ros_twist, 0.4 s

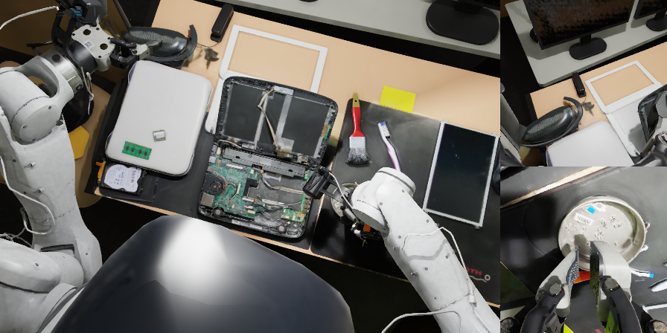R 356 -190 49, 1 5 -100, 98 -18 0, 10. L 458 338 356, 93 -27 -25, -28 -96 1, 120. Camera 190 -8 1045, 16 7 -99, 41 -91 0

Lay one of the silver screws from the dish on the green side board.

right_twist: {linear: {x: -0.004, y: 0.003, z: -0.035}, angular: {x: 0.00, y: 0.00, z: 0.01}}
right_gripper: {position: 0.009}
left_twist: {linear: {x: 0.000, y: 0.000, z: 0.000}, angular: {x: 0.00, y: 0.00, z: 0.00}}
left_gripper: {position: 0.120}
